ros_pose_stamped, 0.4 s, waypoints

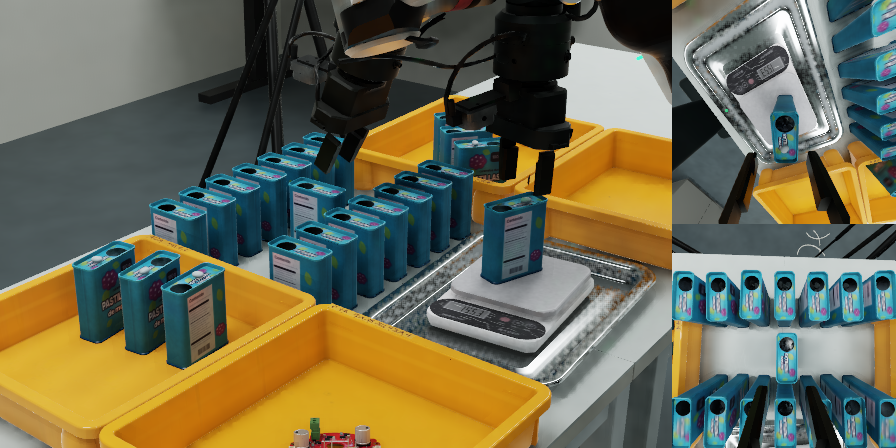R 448 14 150, 47 2 -88, 3 -100 0, 40. L 191 -29 168, 8 21 -97, 94 -34 0, 49. Camera -419 1098 668, 57 -71 -41, -78 -62 0
right_pose: {position: {x: 0.4475, y: 0.0141, z: 0.1503}, orientation: {x: -0.970, y: -0.016, z: -0.244, w: 0.004}}
right_gripper: {position: 0.0404}
left_pose: {position: {x: 0.1914, y: -0.0290, z: 0.1682}, orientation: {x: -0.813, y: -0.571, z: -0.093, w: 0.064}}
left_gripper: {position: 0.0491}

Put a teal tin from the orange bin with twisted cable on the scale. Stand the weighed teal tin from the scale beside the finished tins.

right_pose: {position: {x: 0.4449, y: 0.0038, z: 0.1512}, orientation: {x: -0.970, y: -0.032, z: -0.242, w: 0.008}}
right_gripper: {position: 0.0497}
left_pose: {position: {x: 0.1863, y: -0.0312, z: 0.1675}, orientation: {x: -0.815, y: -0.573, z: -0.072, w: 0.048}}
left_gripper: {position: 0.0498}
